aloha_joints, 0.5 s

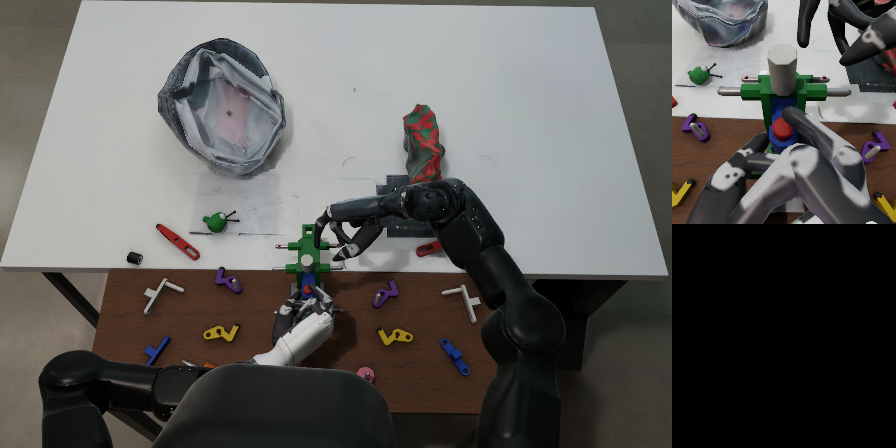R joints -75 -26 56 45 24 -14 55, 485 -8 186, -74 62 -26, 65 76 0, 33, tips -75 87 152, -81 139 161, -83 101 130, -110 121 131, -96 103 84. L joints -49 32 -79 -27 127 -1 -42, 428 21 138, 82 8 -57, 9 -100 -1, 22, tips 65 98 154, 69 143 159, 74 111 130, 101 133 132, 88 112 84. Camera 28 -40 1102, 49 2 -87, 5 -100 1
[-0.851, 0.562, -1.383, -0.477, 2.211, -0.015, -0.730, 0.26, 0.065, 0.098, 0.154, 0.069, 0.143, 0.159, 0.074, 0.111, 0.130, 0.101, 0.133, 0.132, 0.088, 0.112, 0.084, -1.308, -0.449, 0.977, 0.788, 0.414, -0.245, 0.965, 0.40, -0.075, 0.087, 0.152, -0.081, 0.139, 0.161, -0.083, 0.101, 0.130, -0.110, 0.121, 0.131, -0.096, 0.103, 0.084]

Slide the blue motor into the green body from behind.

[-0.857, 0.566, -1.387, -0.458, 2.209, -0.021, -0.724, 0.00, 0.065, 0.098, 0.154, 0.069, 0.143, 0.159, 0.074, 0.111, 0.130, 0.101, 0.133, 0.132, 0.088, 0.112, 0.084, -1.308, -0.449, 0.977, 0.788, 0.414, -0.245, 0.965, 0.47, -0.075, 0.087, 0.152, -0.081, 0.139, 0.161, -0.083, 0.101, 0.130, -0.110, 0.121, 0.131, -0.096, 0.103, 0.084]
